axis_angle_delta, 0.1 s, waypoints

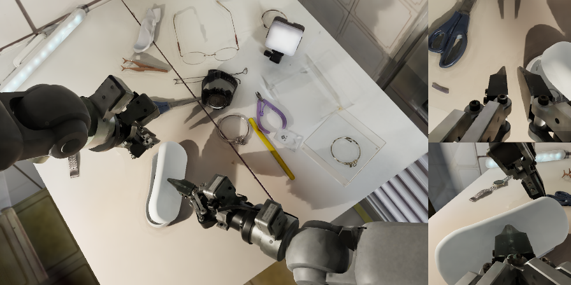R 402 42 69, 49 81 -32, 85 -52 0, 0. L 498 80 45, 30 -37 -88, -76 -65 1, 14. Camera 159 -20 841, 38 -2 -92, 1 -100 3

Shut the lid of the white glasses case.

right position: 0.1 0.5 -0.4; rotation: -0.08 0.22 -0.97 0.2
left position: 0.2 0.4 0.0; rotation: 0.06 -0.83 0.56 0.5; gripper: 1.4
